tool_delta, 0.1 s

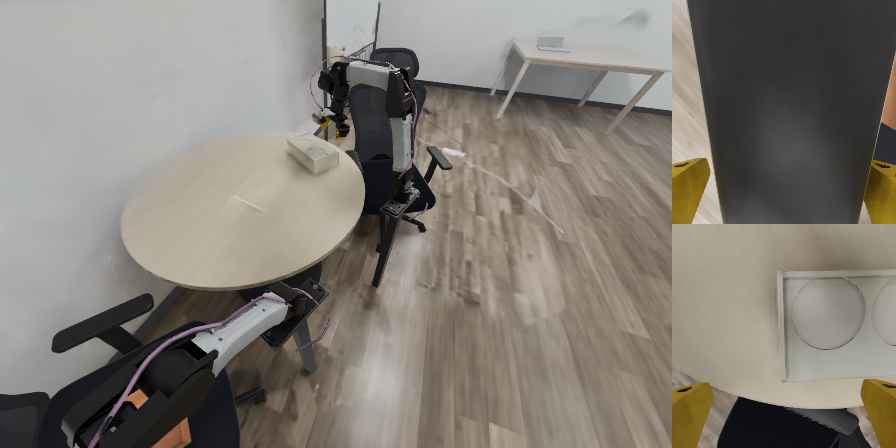R -15 473 968, -25 97 -7, -62 -10 78, 93. L -346 781 -134, -11 99 -9, -56 1 83, 93. Camera 660, 1 74 68, 100 -2 0

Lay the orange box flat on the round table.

R500500500500500500501 L511530434501507496501
